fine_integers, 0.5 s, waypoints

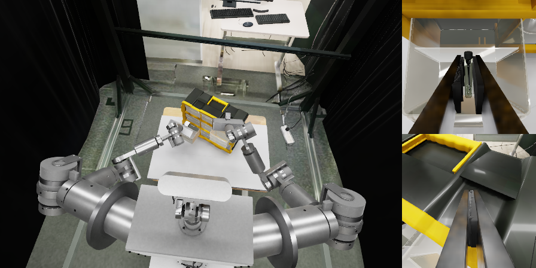R 607 -109 318, 80 6 -60, 6 -100 -1, 0. L 620 119 115, 48 -23 -85, -43 -90 0, 8. Camera -170 -16 1394, 52 3 -86, 11 -99 3
60671,-10882,31776,-27797,-815,-13817,0,61983,11889,11458,28339,-6456,8160,792

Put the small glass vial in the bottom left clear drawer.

60702,-10881,31785,-27799,-812,-13829,0,61845,11964,7143,28377,-6461,8111,2291
